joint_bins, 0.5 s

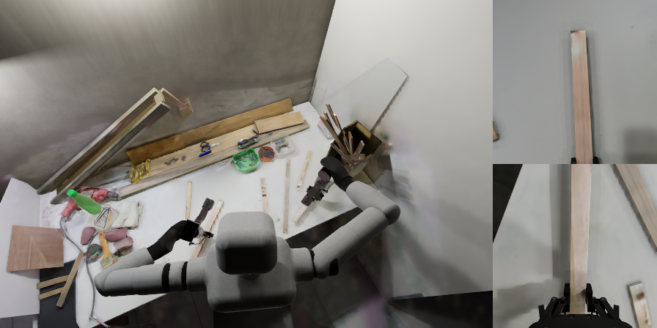R joints 91 62 -122 -80 -1 -28 59, 384 -371 41, -9 10 -99, 71 70 0, 19. L joints -6 67 46 -131 -96 51 51, 254 201 24, 24 -12 -96, -45 -89 0, 20. Camera -118 2 1311, 51 -3 -86, -9 -100 -2

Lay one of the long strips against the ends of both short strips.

125 124 127 134 123 118 124 23 108 129 138 128 112 129 136 28
